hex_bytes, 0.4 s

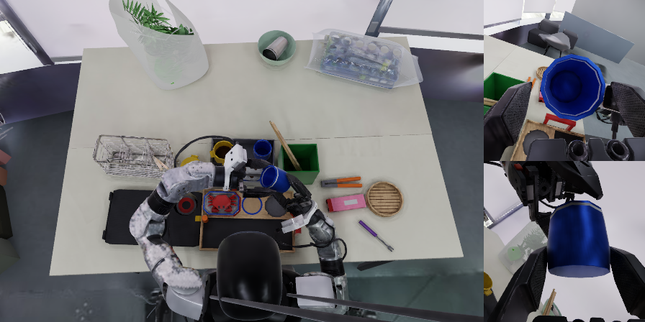R 96 854 288, -62 -50 60, 66 -75 7, 55. L 67 831 288, 99 16 1, 7 -36 -93, 78. Camera 1103, 0 93 37, 100 0 0

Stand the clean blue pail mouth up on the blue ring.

800800800800800800D398007FD83F8098047FC17F
